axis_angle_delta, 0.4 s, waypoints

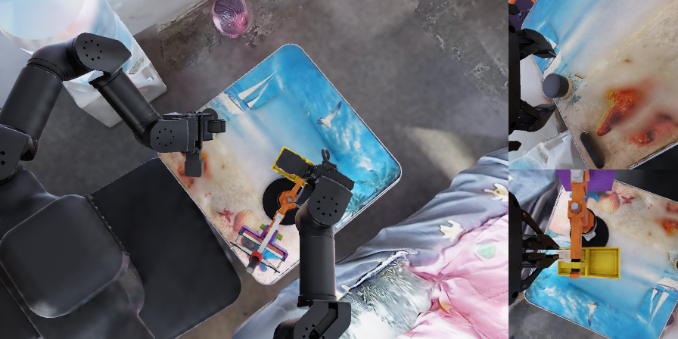R 513 -170 196, 3 4 -100, 93 37 4, 6. L 401 178 65, 33 13 -93, -71 68 -16, 79. Camera 313 -153 1497, 7 9 -99, 78 -62 0

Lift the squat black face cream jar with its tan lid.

right gripper: 0.6
left position: 0.2 0.6 0.1; rotation: 0.78 0.62 0.01 5.7; gripper: 7.9
